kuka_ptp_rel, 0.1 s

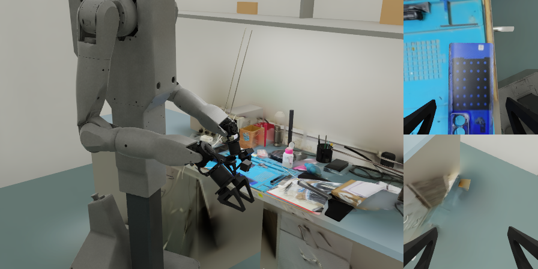R joints 6 -9 -1 96 -1 -39 0, 593 -297 226, 78 -8 -62, 0 -99 13, 89. L joints -22 24 -7 -92 1 40 20, 367 292 42, 38 -17 -91, -41 -91 0, 87. Torso joints -65. Base. Camera 955 -1396 879, -40 85 -34, 90 43 0

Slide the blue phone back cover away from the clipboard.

L: PTP_REL {A1 0.41, A2 0.00, A3 -0.07, A4 0.10, A5 0.00, A6 0.00, A7 -0.15}
L: GRIP(88.1)
